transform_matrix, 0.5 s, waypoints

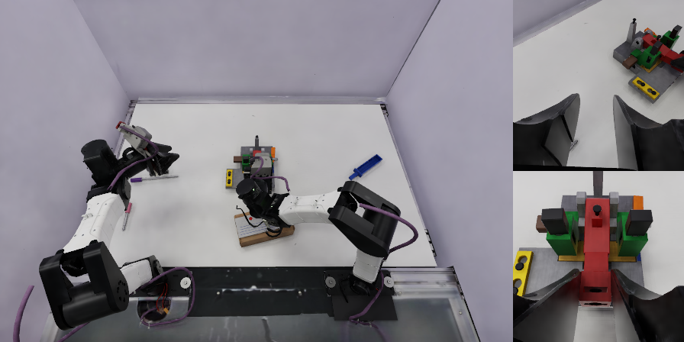R 332 0 85, 95 0 -31, 0 -100 0, 30. L 343 263 209, 70 -70 -14, -70 -71 0, 39. Camera -109 13 853, 51 -1 -86, -1 -100 1
right matrix: 0.311 0.004 0.950 0.332 0.000 -1.000 0.004 0.000 0.950 -0.002 -0.311 0.085; gripper: 0.030
left matrix: 0.098 -0.704 0.704 0.343 -0.099 -0.710 -0.697 0.263 0.990 -0.002 -0.140 0.209; gripper: 0.039

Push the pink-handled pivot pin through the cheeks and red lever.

right matrix: 0.298 0.007 0.954 0.337 0.010 -1.000 0.004 0.001 0.954 0.008 -0.298 0.085; gripper: 0.000
left matrix: 0.097 -0.707 0.700 0.343 -0.101 -0.707 -0.700 0.263 0.990 -0.003 -0.140 0.209
